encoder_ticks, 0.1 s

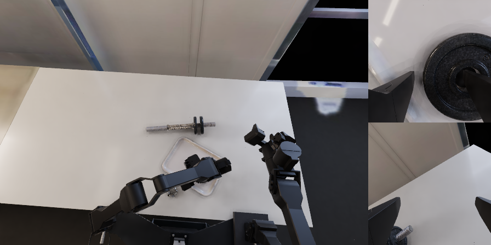R joints 0 60 38 -1 0 30, 358 -306 246, 92 -1 -39, -21 -86 -46, 85. L joints -64 132 102 -64 -9 -95, 212 -68 19, 12 12 -99, 51 -86 -4, 54. Camera 58 -8 914, 43 2 -90, 7 -100 1
2043,2729,2476,2038,2050,2392,85,1319,3547,3213,1325,1942,969,54

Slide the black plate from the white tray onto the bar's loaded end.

2043,2729,2476,2038,2050,2392,86,1319,3545,3210,1330,1941,969,12
